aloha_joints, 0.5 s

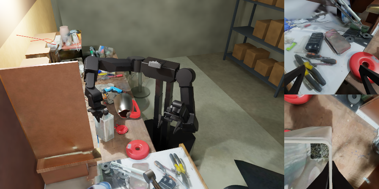R joints -104 34 110 -72 -91 36 65, 659 -176 191, 15 15 -98, 95 -28 11, 3. L joints 23 -17 0 129 17 4 -87, 551 238 210, 88 -7 -46, -12 -99 -7, 99. Torso joints 100. Base. Camera 1420 531 1077, -73 -38 -56, -46 89 0
[0.398, -0.294, -0.003, 2.250, 0.297, 0.065, -1.523, 0.99, -1.810, 0.592, 1.921, -1.260, -1.587, 0.634, 1.128, 0.03, 0.100, 0.000, 0.000, 0.000]

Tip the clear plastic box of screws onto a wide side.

[0.398, -0.294, -0.003, 2.250, 0.297, 0.065, -1.523, 0.99, -1.808, 0.704, 1.817, -1.363, -1.202, 0.720, 0.792, 0.00, 0.100, 0.000, 0.000, -0.001]
